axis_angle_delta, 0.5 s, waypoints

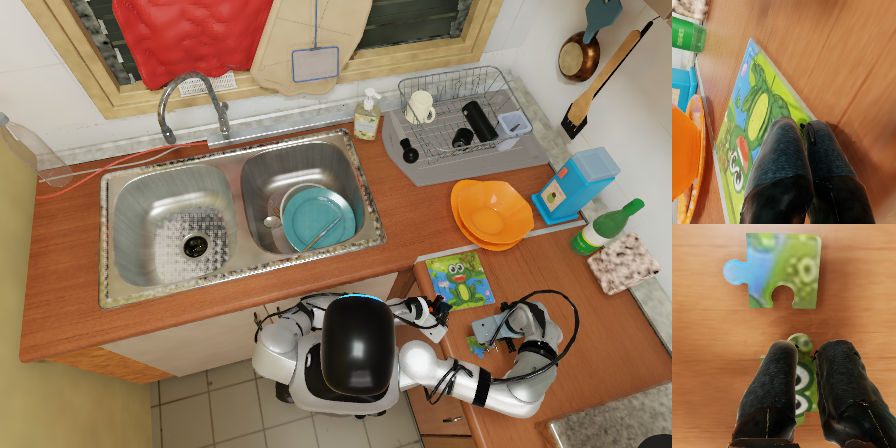R 123 -362 39, -3 10 -99, 96 29 0, 12. L 188 -261 13, 22 -88 -43, -47 29 -84, 0. Camera -118 26 1010, 47 2 -88, 7 -100 2

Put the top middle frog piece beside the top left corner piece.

right position: -0.7 -0.1 -1.2; rotation: 0.10 0.91 0.39 1.5; gripper: 0.5
left position: 0.4 1.5 -2.5; rotation: 0.91 0.33 0.23 6.0
